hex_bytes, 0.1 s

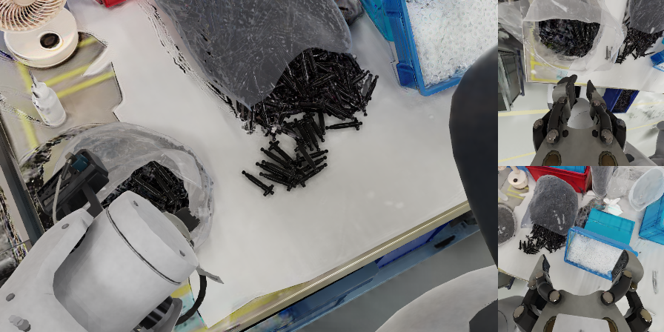R 314 584 570, -56 62 55, 70 -1 71, 121. L -89 658 223, 2 91 41, 72 -30 63, 16. Camera 843, 0 90 43, 100 0 0

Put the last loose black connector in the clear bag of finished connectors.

8008008008008008000007D68B47DD85580285FDD6
